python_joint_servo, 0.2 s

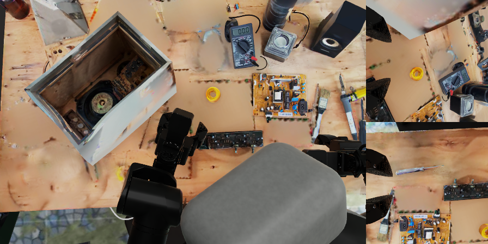R joints 60 -35 -2 -142 45 39 48, 146 -310 91, 26 7 -96, 91 -36 22, 34. L joints 10 11 -33 -120 -6 60 -10, 347 -21 86, 51 -44 -74, -66 -75 0, 66. Camera 154 64 1204, 17 -6 -98, -35 -94 0
right.servo_j([1.040, -0.611, -0.042, -2.475, 0.783, 0.684, 0.832])
right.gripper.move(0.034)
left.servo_j([0.168, 0.193, -0.575, -2.091, -0.109, 1.043, -0.175])
left.gripper.move(0.066)

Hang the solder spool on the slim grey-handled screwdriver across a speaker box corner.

right.servo_j([1.000, -0.628, 0.051, -2.462, 0.859, 0.732, 0.852])
left.servo_j([0.082, 0.161, -0.624, -2.000, -0.066, 1.046, -0.136])
